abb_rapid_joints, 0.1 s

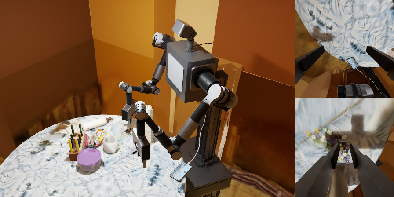R joints 114 -94 -111 -95 5 118 68, 360 -156 58, 2 0 -100, -70 -72 -1, 19. L joints -125 -89 101 -114 -11 148 -17, 463 429 290, 0 2 -100, 0 -100 -2, 82. Camera 782 1414 1386, -28 -78 -56, -94 34 0
T_ROB_R: MoveAbsJ [114.3,-93.8,-111.1,-94.9,5.4,118.2,68.0], vmax, fine, tool0;
T_ROB_R: g_MoveTo 19.3;
T_ROB_L: MoveAbsJ [-125.0,-89.0,100.8,-114.2,-11.0,148.0,-17.1], vmax, fine, tool0;
T_ROB_L: g_MoveTo 82.0;

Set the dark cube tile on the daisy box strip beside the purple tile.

T_ROB_R: MoveAbsJ [113.1,-94.3,-111.2,-92.7,4.7,115.6,69.2], vmax, fine, tool0;
T_ROB_R: g_MoveTo 19.4;
